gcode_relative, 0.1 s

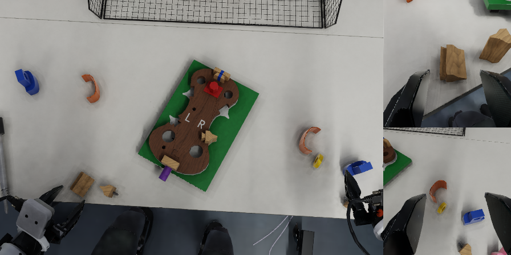R 279 -294 169, 81 30 -50, 35 -94 0, 59. L 140 205 35, 82 -30 -48, -33 -94 2, 48. Camera 144 -33 823, 22 5 -97, 21 -98 0

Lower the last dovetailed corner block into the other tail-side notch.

T1 G91 G1 X0.0 Y0.0 Z0.0 A0.0 B0.0 C0.0 S59.6
T2 G91 G1 X2.0 Y-0.6 Z-2.6 A0.0 B0.0 C0.0 S48.4
